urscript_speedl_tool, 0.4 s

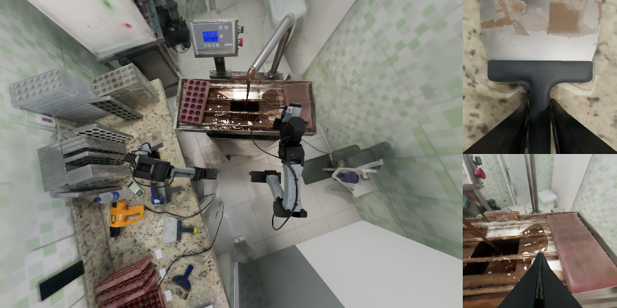R 236 612 275, 9 44 89, 99 0 -11, 0. L -592 942 114, -19 91 38, 90 1 44, 34. Camera 957, -3 99 12, 100 3 0

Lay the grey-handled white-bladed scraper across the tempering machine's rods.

speedl(in_tool([0.000, 0.000, 0.000, 0.00, 0.00, 0.00]), a=5) # right
rq_move(255) # right
speedl(in_tool([0.027, -0.001, -0.062, 0.01, 0.02, 0.00]), a=5) # left
rq_move(255) # left
